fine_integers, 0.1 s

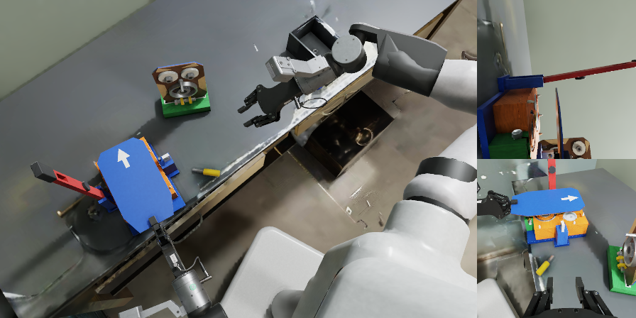R 358 -308 178, 55 67 -50, 77 -64 0, 29. L 429 -3 111, 86 -51 2, -4 -2 100, 4. Camera 193 22 965, 16 -28 -95, -87 -49 0
35777,-30821,17768,-21720,-10199,-12546,2930,42859,-281,11087,14156,7726,8440,398

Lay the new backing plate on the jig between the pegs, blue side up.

35778,-30844,17767,-21720,-10199,-12546,2998,43334,-349,8573,14145,8228,8379,0
